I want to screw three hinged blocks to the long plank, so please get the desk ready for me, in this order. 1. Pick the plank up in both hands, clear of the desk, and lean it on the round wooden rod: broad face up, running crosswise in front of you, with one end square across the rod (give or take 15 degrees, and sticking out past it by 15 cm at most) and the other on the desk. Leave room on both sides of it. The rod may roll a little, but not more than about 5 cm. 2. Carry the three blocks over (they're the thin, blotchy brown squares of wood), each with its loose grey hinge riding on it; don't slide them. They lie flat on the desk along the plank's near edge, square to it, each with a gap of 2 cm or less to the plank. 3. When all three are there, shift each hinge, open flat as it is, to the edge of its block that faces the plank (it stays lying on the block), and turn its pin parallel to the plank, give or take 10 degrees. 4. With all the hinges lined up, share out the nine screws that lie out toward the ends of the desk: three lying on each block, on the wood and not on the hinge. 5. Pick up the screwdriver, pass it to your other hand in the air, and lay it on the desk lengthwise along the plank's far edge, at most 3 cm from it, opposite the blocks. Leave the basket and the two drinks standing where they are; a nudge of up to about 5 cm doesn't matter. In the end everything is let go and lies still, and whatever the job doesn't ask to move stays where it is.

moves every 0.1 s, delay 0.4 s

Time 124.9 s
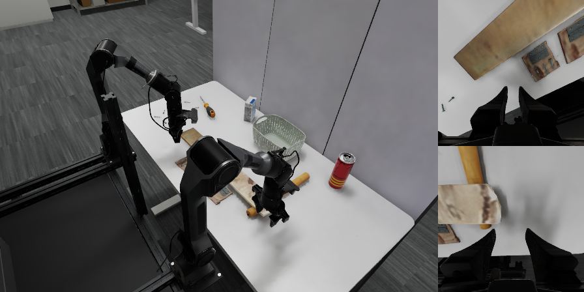C541 R538692382500600501558501418056 L457691478499600499501499400020

L483502534500525499500
L483502533501524499500
L483502534501524499500
L483502534501524500500
L483502536501524500500
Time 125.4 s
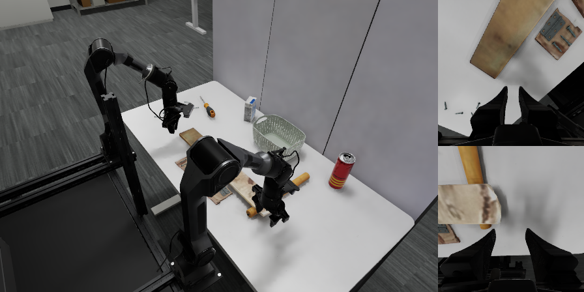C541 R538692382500600501558501418056 L451691492499600498468498405020

L483502538501524500500
L483505539501518500500
L484508537500511500500
L487509533500506500500
L492507524500503499500
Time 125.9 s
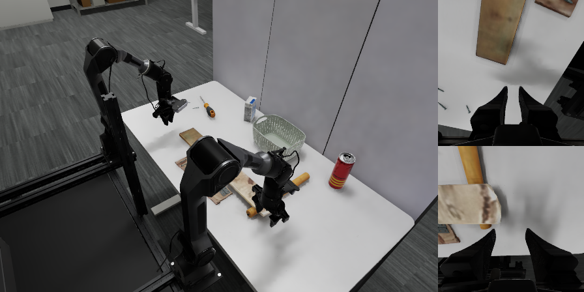C541 R538692382500600501558501418056 L444691507499600499438499421020

L493506519
L494506517
L494506516
L495506514
L496506512
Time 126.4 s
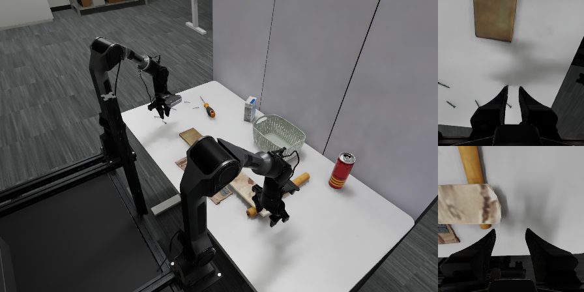C541 R538692382500600501558501418056 L438693519499600498428498431020

L497505511
L497505511
L497505511
L497505510
L498504507
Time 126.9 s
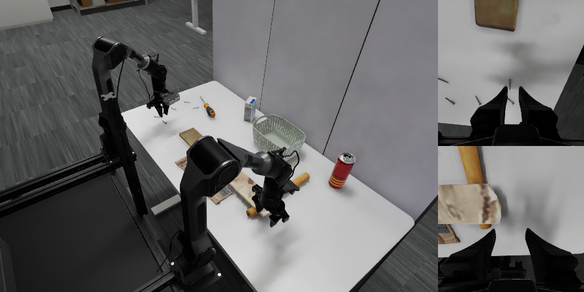C541 R538692382500600501558501418056 L436694524500600498427499431020

L499503504
L499503502
L500503502
L500503502
L500503502
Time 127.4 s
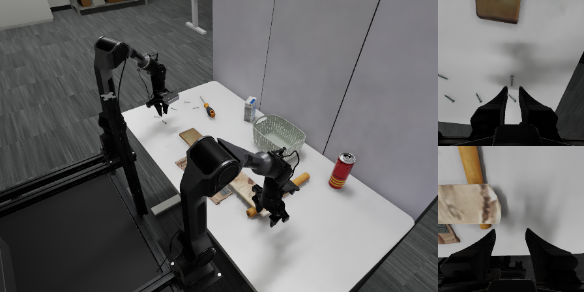C541 R538692382500600501558501418056 L435695527500600498427499431020

L500502502
hold
hold
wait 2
L499507500501501501500
L499513500
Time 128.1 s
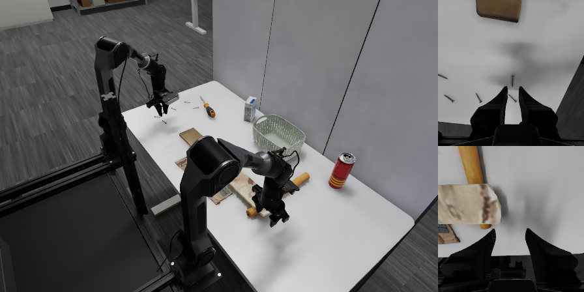C541 R538692382500600501558501418056 L435696528500600498428499431020

L499522499500502501500
L496529497499503501500
L495527496499503501500
L496522495
L497515495
L497512495
L497511494
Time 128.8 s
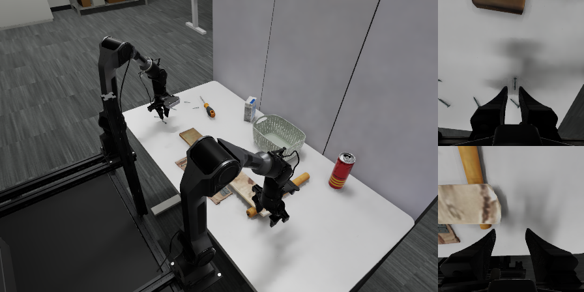C541 R538692382500600501558501418056 L435702529500600499427500432020

L497511494
L497507494
L497506494
L497506494499500501479
L497506494499500501479
